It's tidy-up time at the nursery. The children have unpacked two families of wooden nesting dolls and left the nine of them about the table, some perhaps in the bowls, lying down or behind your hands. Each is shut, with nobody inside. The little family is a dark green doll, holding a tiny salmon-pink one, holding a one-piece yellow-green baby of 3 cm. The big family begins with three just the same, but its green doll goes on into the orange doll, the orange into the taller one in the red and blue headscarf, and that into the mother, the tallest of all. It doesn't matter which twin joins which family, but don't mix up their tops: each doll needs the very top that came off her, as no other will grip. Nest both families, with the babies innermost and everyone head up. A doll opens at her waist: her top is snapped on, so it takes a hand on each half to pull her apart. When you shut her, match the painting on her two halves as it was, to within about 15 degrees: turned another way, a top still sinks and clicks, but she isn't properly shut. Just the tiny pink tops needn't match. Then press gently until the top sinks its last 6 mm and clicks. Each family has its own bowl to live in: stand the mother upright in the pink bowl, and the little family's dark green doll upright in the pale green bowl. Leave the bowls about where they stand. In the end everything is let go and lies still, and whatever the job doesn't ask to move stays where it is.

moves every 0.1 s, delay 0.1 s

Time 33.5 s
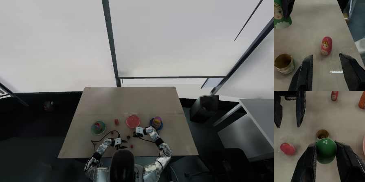C549 R496749335418557501501499600026e552719293 L481759315592540502501502400037e421738275

L500502499
hold
hold
L499502500
hold
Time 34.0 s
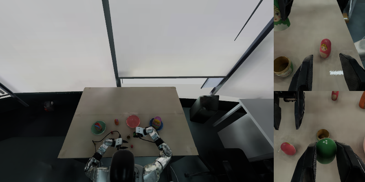C549 R496749335418557501501499600026e552719293 L482759315592540502501502400037e422738275

hold
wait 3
L507503500
L515507500
L521509499
L522510500
